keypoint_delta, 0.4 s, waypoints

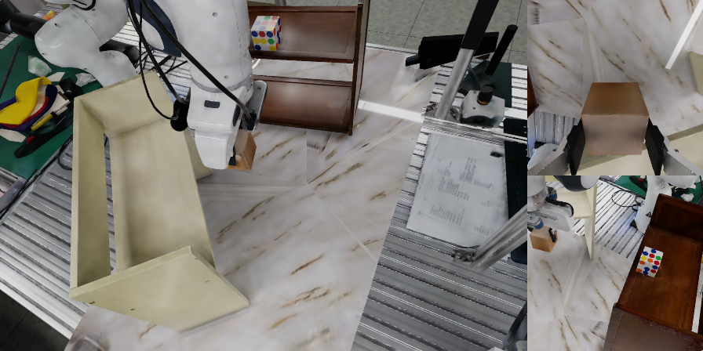R -142 488 379, -15 99 3, -19 0 -98, 57. Camera 771, -15 84 53, 98 18 0

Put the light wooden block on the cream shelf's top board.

R392448474472500444514499524
